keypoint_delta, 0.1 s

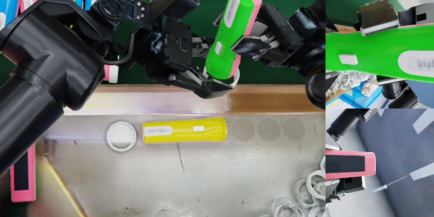R 202 550 243, -82 -54 -19, -39 29 87, 43. L 216 645 212, 93 32 -18, -9 -28 -96, 56. Camera 868, 18 96 22, 98 -19 0

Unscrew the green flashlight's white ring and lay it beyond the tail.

R501497503483512537517487463 L501502498504512539497489461
